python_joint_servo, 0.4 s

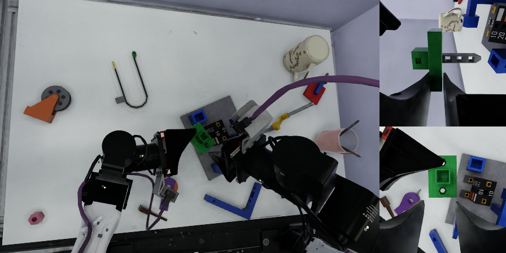R joints 46 99 101 -49 1 13, 302 21 240, 48 49 -73, 59 -79 -14, 40. L joints -14 89 40 30 68 102, 337 72 180, 12 -99 -12, -10 11 -99, 14. Camera 297 199 700, 12 -23 -97, -2 -97 23
right.servo_j([0.810, 1.724, 1.760, -0.848, 0.013, 0.222])
right.gripper.move(0.040)
left.servo_j([-0.249, 1.555, 0.698, 0.529, 1.181, 1.776])
left.gripper.move(0.014)

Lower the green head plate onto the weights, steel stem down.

right.servo_j([0.809, 1.711, 1.767, -0.844, 0.024, 0.218])
left.servo_j([-0.247, 1.558, 0.710, 0.526, 1.210, 1.790])
left.gripper.move(0.000)
